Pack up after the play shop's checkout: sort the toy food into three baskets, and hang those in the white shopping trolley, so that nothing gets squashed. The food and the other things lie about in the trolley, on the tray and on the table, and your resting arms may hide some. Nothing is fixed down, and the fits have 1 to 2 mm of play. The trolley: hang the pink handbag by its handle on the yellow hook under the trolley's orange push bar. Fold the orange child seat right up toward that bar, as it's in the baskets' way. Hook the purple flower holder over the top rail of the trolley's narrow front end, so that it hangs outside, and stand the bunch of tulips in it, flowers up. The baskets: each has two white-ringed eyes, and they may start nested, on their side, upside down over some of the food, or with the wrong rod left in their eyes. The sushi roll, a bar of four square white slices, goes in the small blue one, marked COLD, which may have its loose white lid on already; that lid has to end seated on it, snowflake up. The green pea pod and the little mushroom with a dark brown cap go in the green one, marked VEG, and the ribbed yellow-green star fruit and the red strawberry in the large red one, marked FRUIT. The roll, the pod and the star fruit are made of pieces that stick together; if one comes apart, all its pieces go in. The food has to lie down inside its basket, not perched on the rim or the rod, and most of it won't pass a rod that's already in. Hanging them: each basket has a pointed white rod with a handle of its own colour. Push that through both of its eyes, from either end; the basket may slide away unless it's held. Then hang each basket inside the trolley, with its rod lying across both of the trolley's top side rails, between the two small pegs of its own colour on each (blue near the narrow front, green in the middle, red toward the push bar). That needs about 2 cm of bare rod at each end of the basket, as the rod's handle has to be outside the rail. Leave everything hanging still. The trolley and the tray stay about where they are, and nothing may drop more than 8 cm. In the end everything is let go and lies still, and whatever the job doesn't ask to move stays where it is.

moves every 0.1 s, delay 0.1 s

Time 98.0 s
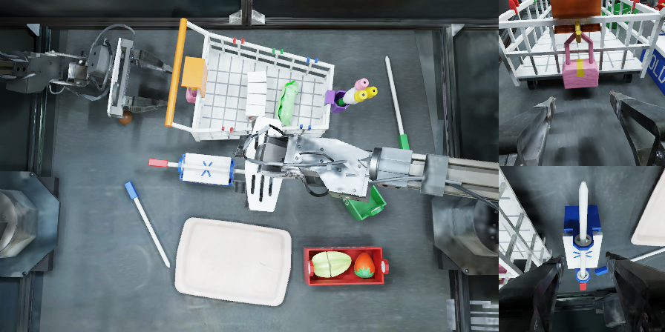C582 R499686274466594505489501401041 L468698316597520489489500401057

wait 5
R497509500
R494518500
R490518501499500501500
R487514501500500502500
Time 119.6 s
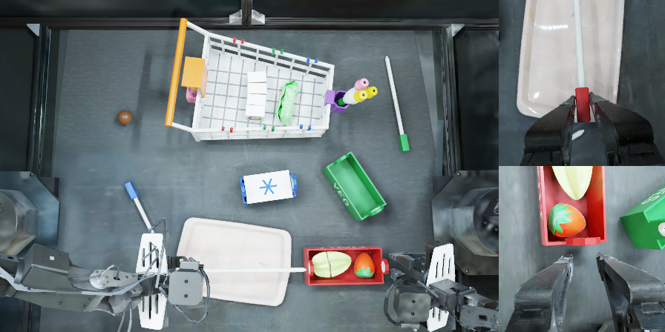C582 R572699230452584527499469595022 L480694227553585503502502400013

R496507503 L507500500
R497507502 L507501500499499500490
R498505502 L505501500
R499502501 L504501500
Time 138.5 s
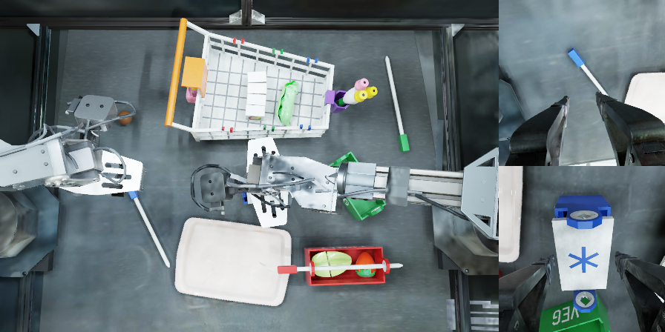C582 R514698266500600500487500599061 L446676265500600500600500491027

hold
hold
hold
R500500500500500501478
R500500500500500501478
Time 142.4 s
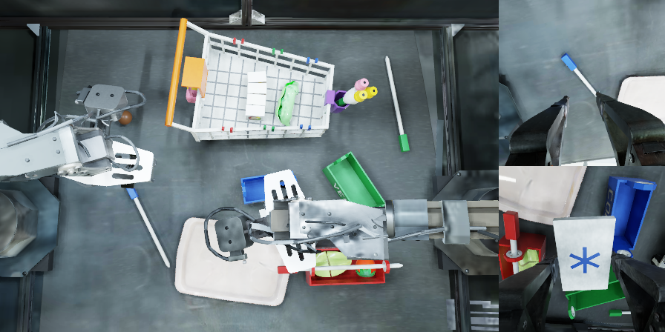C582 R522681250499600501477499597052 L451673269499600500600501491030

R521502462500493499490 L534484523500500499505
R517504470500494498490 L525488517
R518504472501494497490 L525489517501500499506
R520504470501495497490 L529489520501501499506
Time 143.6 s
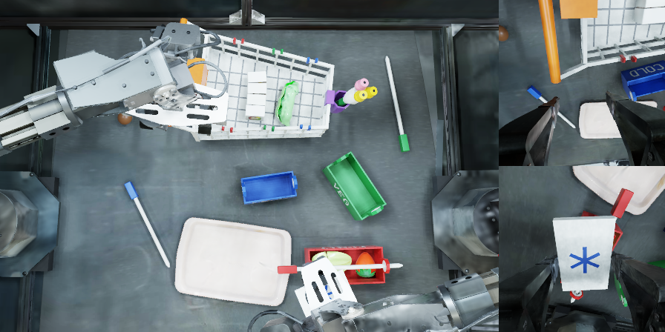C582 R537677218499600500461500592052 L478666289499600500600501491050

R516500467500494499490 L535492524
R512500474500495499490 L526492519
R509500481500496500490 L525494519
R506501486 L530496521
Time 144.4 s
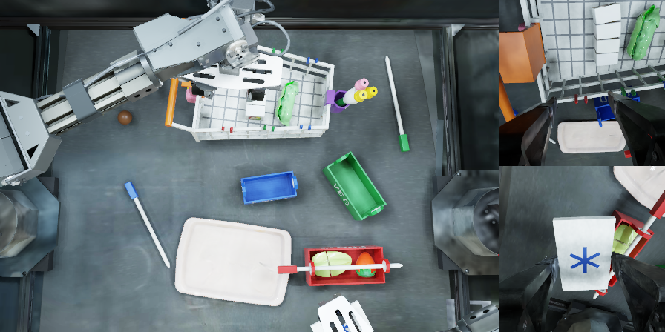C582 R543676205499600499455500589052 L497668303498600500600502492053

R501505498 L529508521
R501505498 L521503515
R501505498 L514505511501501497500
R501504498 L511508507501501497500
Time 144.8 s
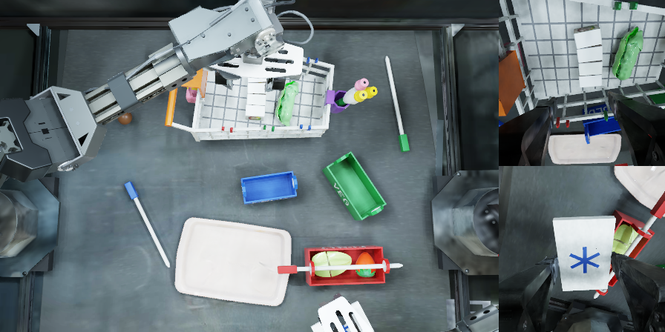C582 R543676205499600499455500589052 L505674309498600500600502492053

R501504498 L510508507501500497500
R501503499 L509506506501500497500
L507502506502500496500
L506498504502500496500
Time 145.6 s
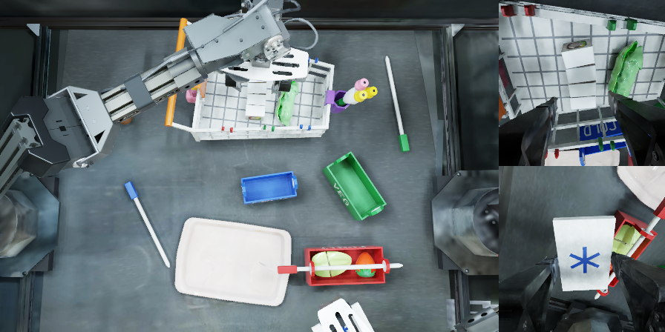C582 R543676204500600500454500589052 L508684311498600500600502492053

L500495501
L501491501
L501487501
L501483501501500497500
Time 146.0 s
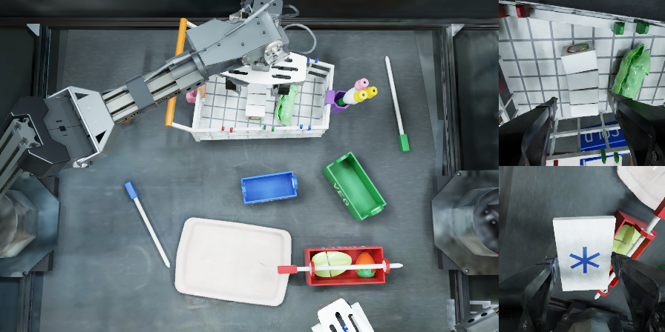C582 R543676204500600500454500589052 L508687311498600499600502492053

L502482501501500497500
L502482502502500497500
L503483502502500496500
L503485502502500497500
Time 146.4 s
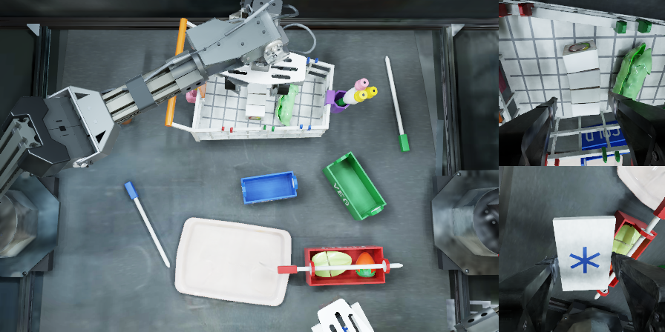C582 R543676204500600499454500589052 L508687311497600499600503492053

L502486501501500497500
L501491501
L500495501
L500498500
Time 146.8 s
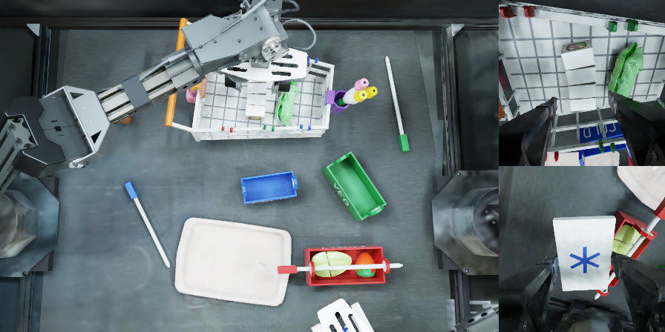C582 R543676204500600499454500589052 L508684311500600500600500492053

hold
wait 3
L501510497500499500500
L503519494500497500500
L502529493500498501500
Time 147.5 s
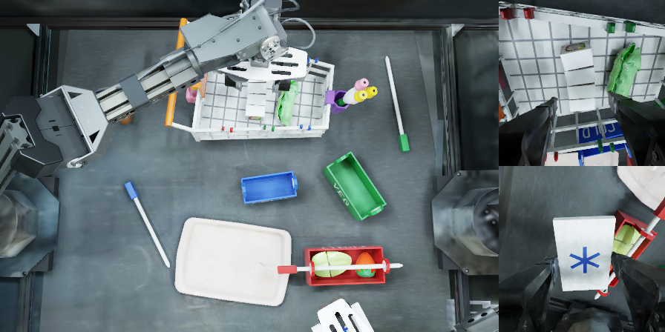C582 R543676204500600499454500589052 L509684311501600501600499492053

L500534494499499503500
L500528494
L499523495
L498522495499499503500
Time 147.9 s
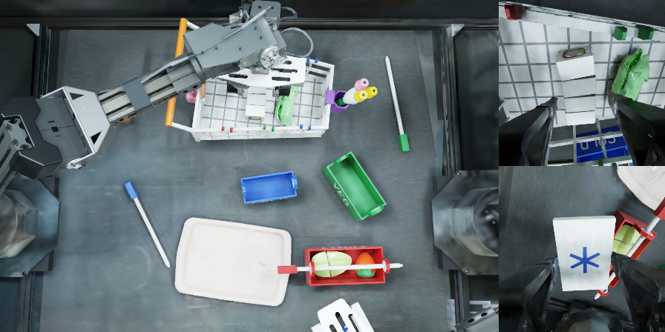C582 R543676204500600499454500589052 L509691311502600501600498494053

L498520495499500503500
L498517495499500503500
L498515495499500503500
L498511497499500502500
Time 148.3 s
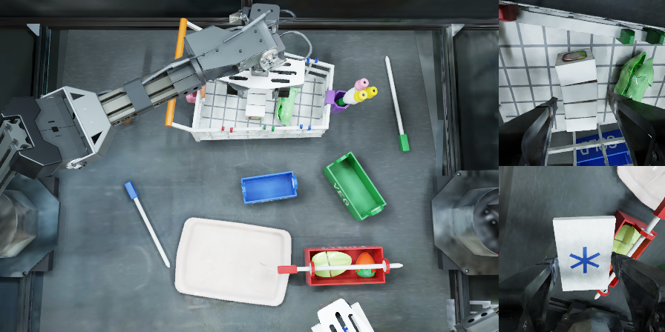C582 R543676204500600499454500589052 L509693311502600501600498494053

L498506499
L497505499
L498505499
L499505499500499501476
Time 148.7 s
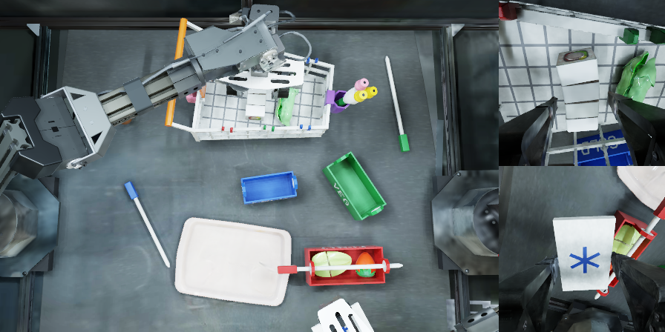C582 R543676204500600499454500589052 L509693311501600501600499494053

L499505499500499501476
L499505499500499501487
L499505499500499501494
L499505499500500501494
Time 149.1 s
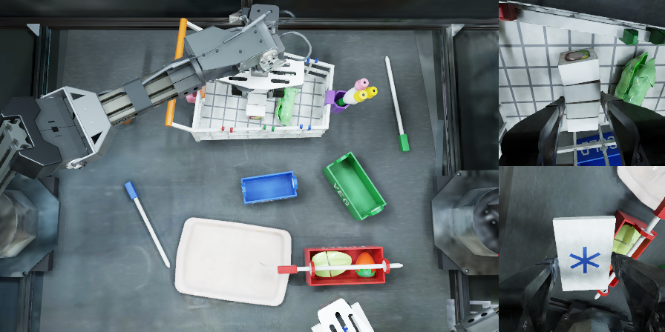C582 R543676204500600499454500589052 L509693311501600501600499495036

L499505499500500501494
L501495497500500501504
L503485496500501500500
L502477498
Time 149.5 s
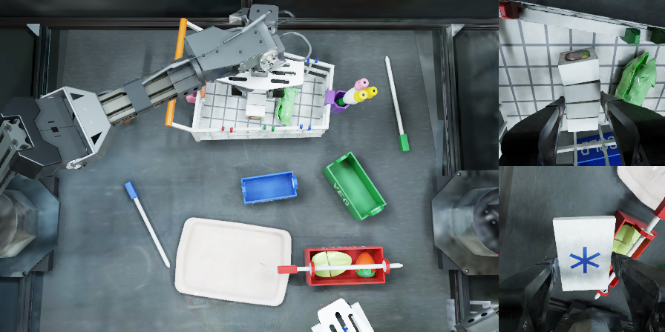C582 R543676204500600499454500589052 L509692311501600501600499495036

L502473499
L501475500500500499500
L501479500
L502485501
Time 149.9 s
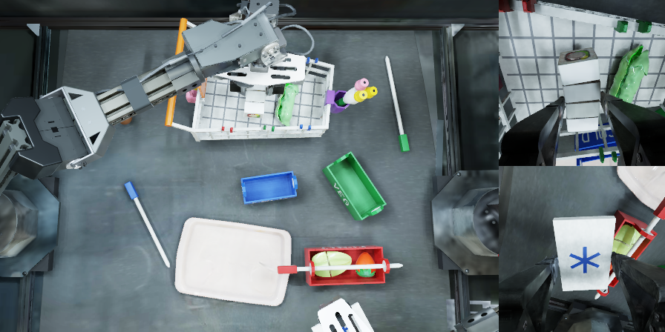C582 R543676204500600499454500589052 L508686310499600500600501495036

L503490500
L503492500
L503493500
L503493500
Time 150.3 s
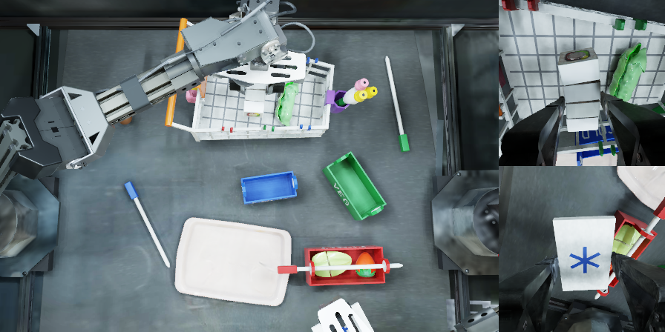C582 R543676204500600499454500589052 L508685310499600500600501495036

L502494501
L501497500
L501498500
L501498500
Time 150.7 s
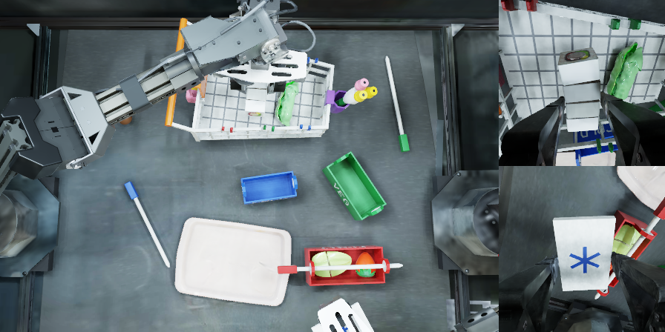C582 R543676204500600499454500589052 L508684310500600500600500495036

hold
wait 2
L497491502501504501500
L495481504503509501500
L495472501504515501500
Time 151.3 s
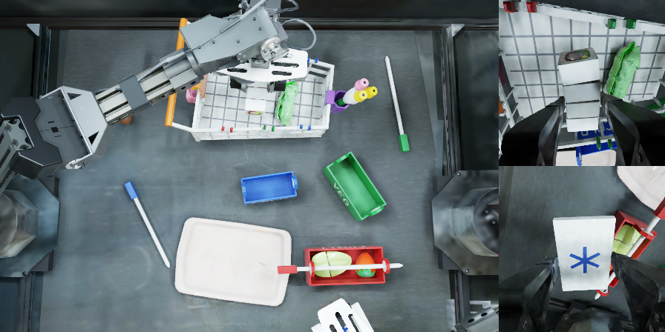C582 R543676204500600499454500589052 L508682311500600501600500492036

L496466497505519501500
L498465489505520500500
L501468481505521500500
L505477472505522501500
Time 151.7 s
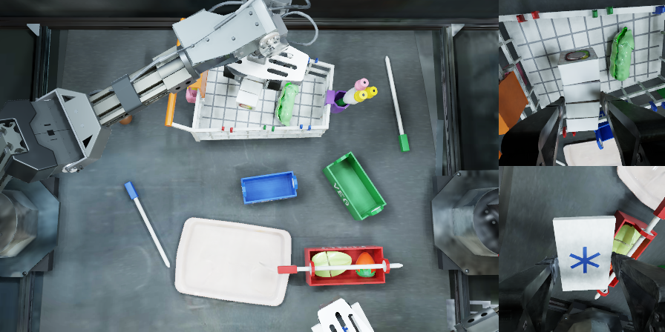C582 R543676204500600499454500589052 L507672310499600506596502471036

L507485467504522501500
L509492463504521501500
L510499461505521501500
L508504462506521501500
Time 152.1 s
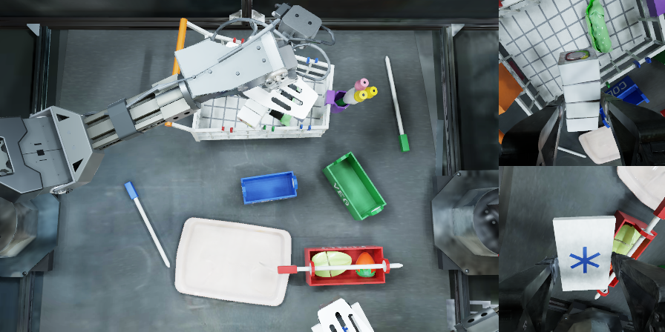C582 R543676204500600499454500589052 L510666298501599510584504446036

L507507462506521500500
L505509464506521500500
L502510466507521501500
L501511468507521501500
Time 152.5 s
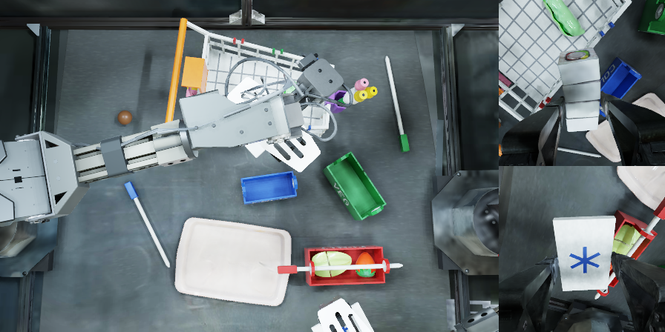C582 R543676204500600499454500589052 L513667285505598517568509427036

L500511469507521502500
L500511471507521502500
L499513472507521502500
L500514475506521501500
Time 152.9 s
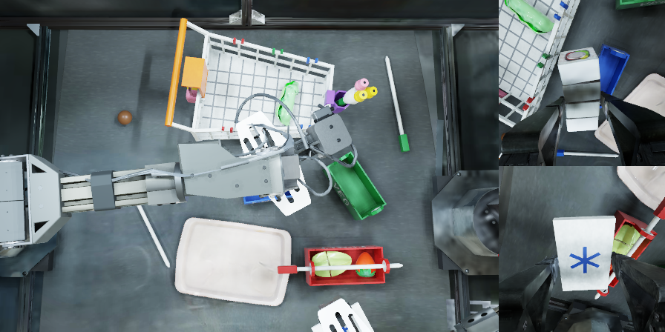C582 R543676204500600499454500589052 L514670274509597522546516413036

L500514478506519501500
L499513485505514502500
L500514490504511502500
L500514494503510501500
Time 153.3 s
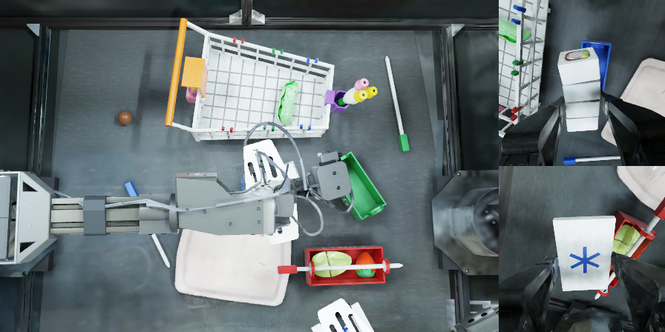C582 R543676204500600499454500589052 L514673266513596526527521406036

L500513497503509501500
L499513498502505501500
L499513499
L499513499
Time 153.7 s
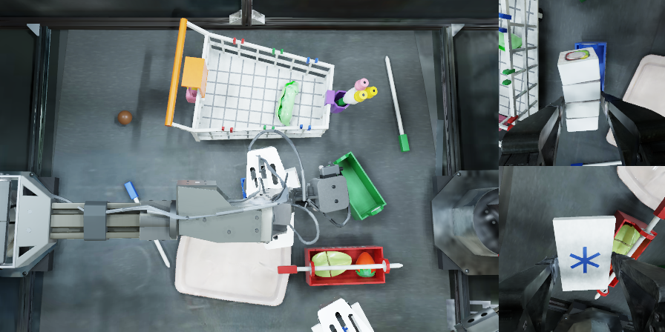C582 R543676204500600499454500589052 L515677265515595527520524405036

L499513500
L499513500
L498511500
L498510500
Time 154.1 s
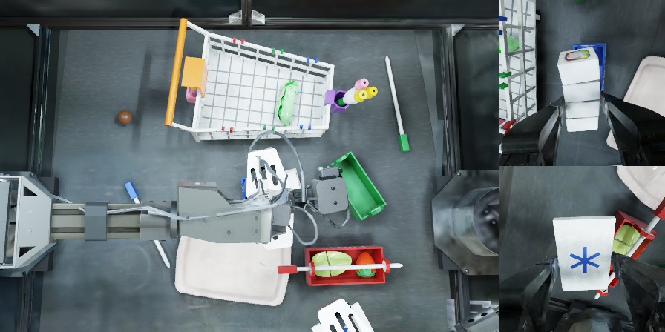C582 R543676204500600499454500589052 L515678265516595527519524405036

L498510500
L498509500
L498509500
L498508501
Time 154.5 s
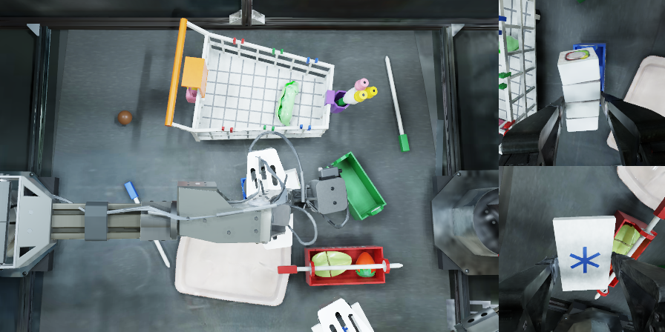C582 R543676204500600499454500589052 L515678265516595527519524405036

L499508500
L499506499
L499505500
L500503500
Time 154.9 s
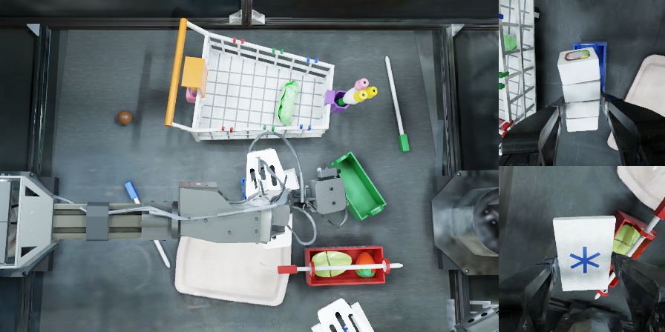C582 R543676204500600499454500589052 L515680265515595527519524405036

hold
hold
hold
hold
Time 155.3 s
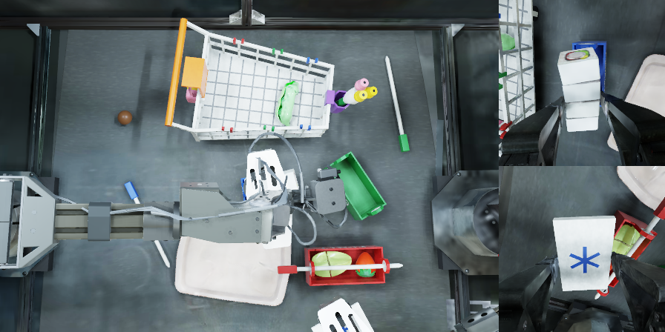C582 R543676204500600499454500589052 L515680265515595527518524405036

L500504499
L499509499
L499511499500500501500
L499511499
L498503499
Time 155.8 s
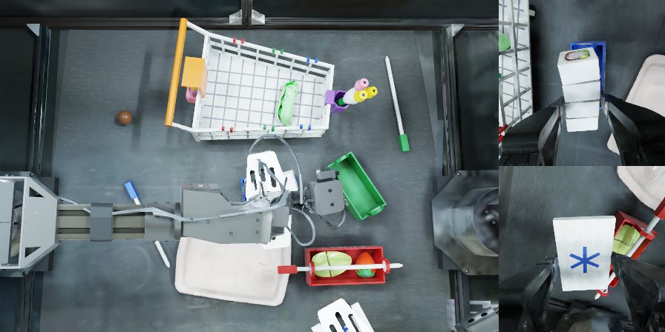C582 R543676204500600499454500589052 L514683265514595527518525405036

L496496499500500499500
L494495499
L494494499
L498493500499499502500
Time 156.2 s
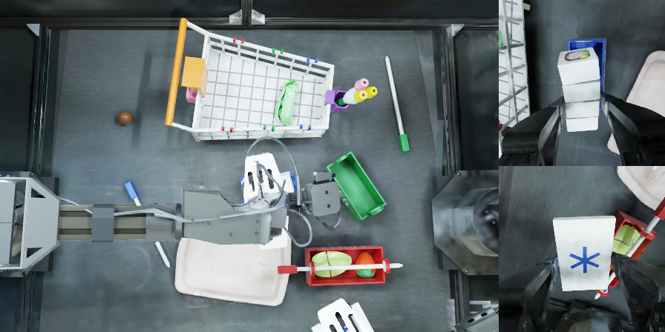C582 R543676204500600499454500589052 L513685265513595527518525405036

L502496502498498507500
L505500503497499509500
L505504503497500510500
L504506504498499508500
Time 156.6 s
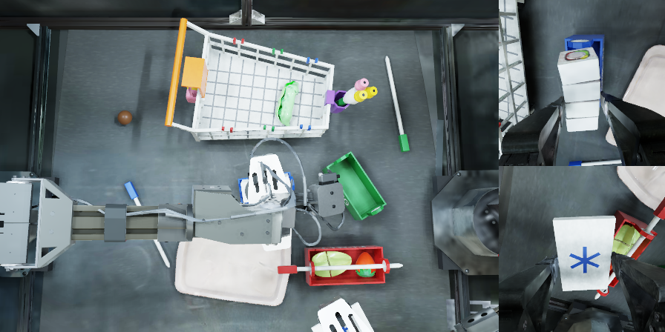C582 R543676204500600499454500589052 L513686264504597526516525404036

L503507504499499506500
L503508504499499503500
L504510503
L502510501499500501500
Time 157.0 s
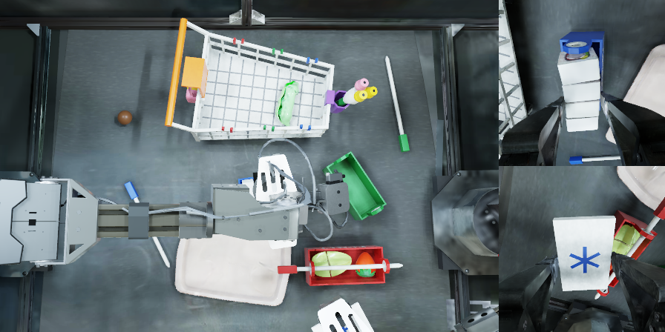C582 R543676204500600499454500589052 L513690264497597524514525404036

L500510498
L500508500498500500500
L499508502497499500500
L500505504493499499500
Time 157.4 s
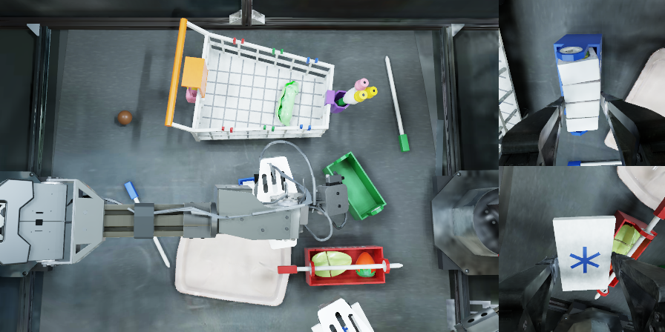C582 R543676204500600499454500589052 L514693264496597523514524404036

L500501506490499497500
L500502508487499497500
L500501508486499497500
L500497506489499497500
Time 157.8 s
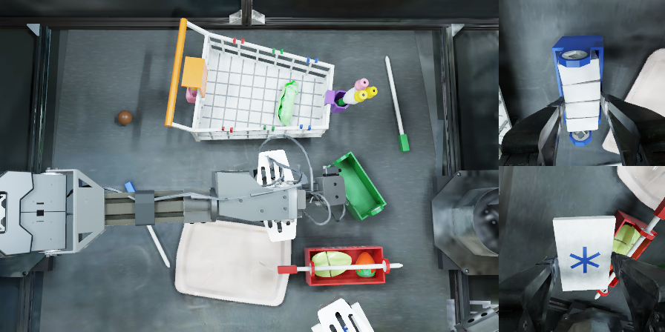C582 R543676204500600499454500589052 L513697264497599512514512402036

L500496504491499497500
L500495503494500497500
L501493502496500497500
L501492502498500498500
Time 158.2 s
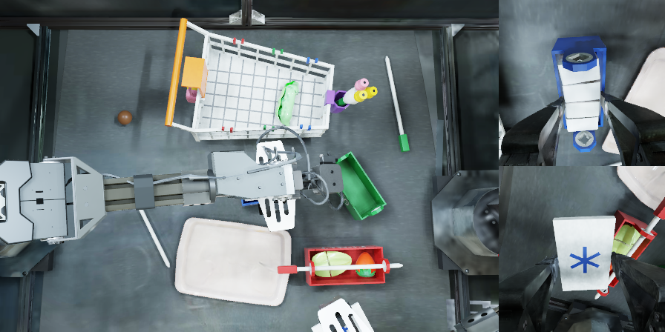C582 R543676204500600499454500589052 L513698265498600502515503401036

L501492503
L500494501499500498514
L500496500499500499513
L500496500499500499508
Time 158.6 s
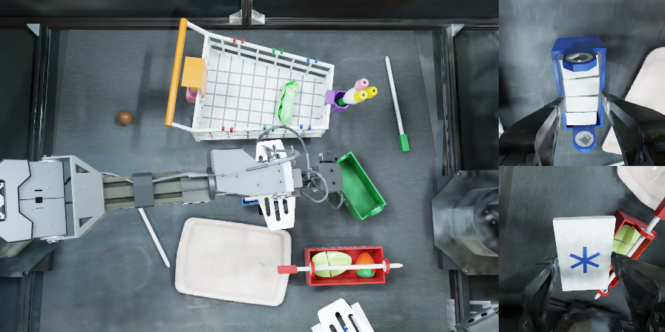C582 R543676204500600499454500589052 L513698265499600501514501401044

L500496500
L500482501
L501467502
L502463502
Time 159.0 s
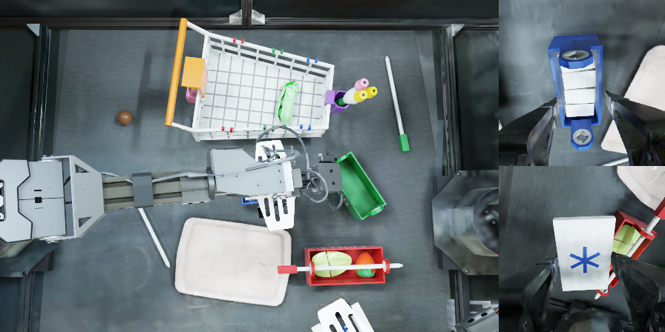C582 R543676204500600499454500589052 L513697265498600500515501401048

L502464501
L502474501
L503481501
L503486501
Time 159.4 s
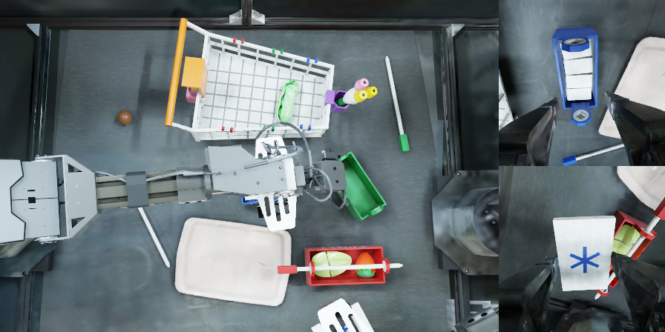C582 R543676204500600499454500589052 L512690265497600500515501401048

L504487501
L504488501
L504488501
L502491501
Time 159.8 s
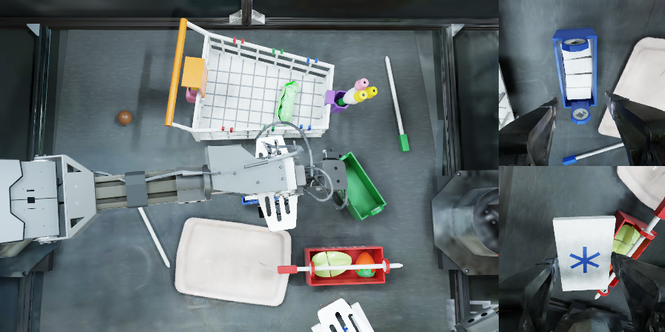C582 R543676204500600499454500589052 L513689265498600500515501401048

L501493502
L501497502
hold
hold
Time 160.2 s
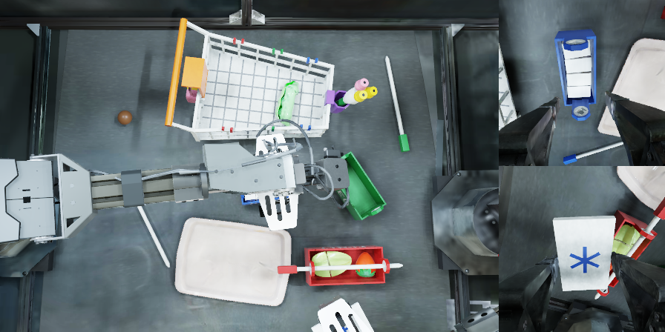C582 R543676204500600499454500589052 L513687265500600500515500401048

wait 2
L491503502500495501500
L483504505500491501500
L474503507500484502500
L468500509500480501500
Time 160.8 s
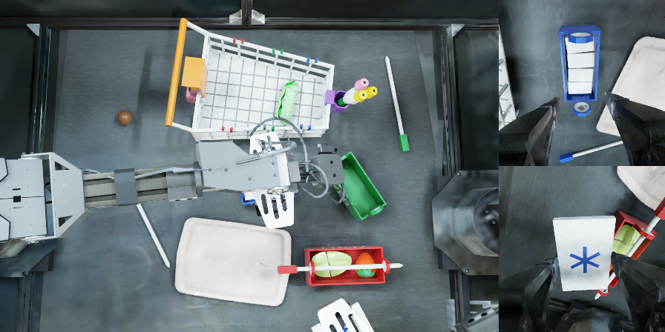C582 R543676204500600499454500589052 L510687266500600500521500402048

L465499508500478501500
L465499507501478501500
L465500506501478502500
L464501506500478502500
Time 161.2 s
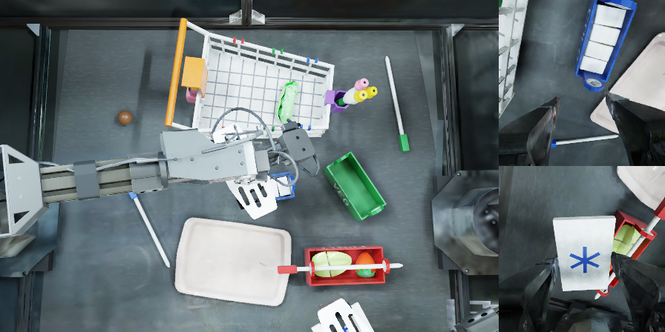C582 R543676204500600499454500589052 L500684269500600501547500412048

L463502506500479502500
L463502508500478502500
L463503507500478502500
L464504506500478502500
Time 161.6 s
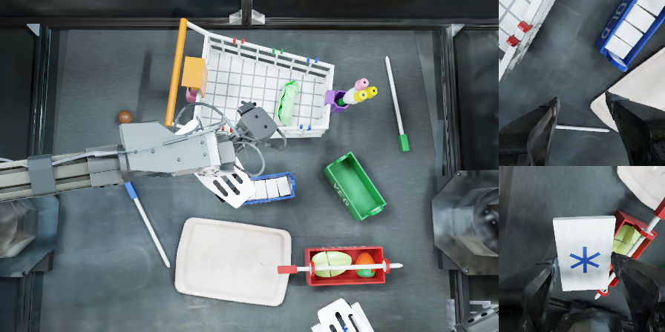C582 R543676204500600499454500589052 L490683271501600501567500425048

L463504506500478502500
L463504506500478503500
R494503514502502499490 L463505507500478503500
R488505527504504497490 L463505507500478503500
